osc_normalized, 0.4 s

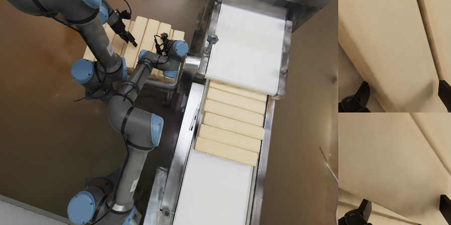R 424 559 12, -21 59 -78, -27 73 62, 87. L 223 570 17, 48 -36 -80, 52 -61 59, 88. Camera 343 -76 969, 7 19 -98, 99 -9 6

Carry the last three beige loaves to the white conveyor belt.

[0.000, 0.004, 0.096, 0.000, 0.000, 0.000, -0.99, -0.005, 0.000, 0.091, 0.000, 0.000, 0.000, -1.00]
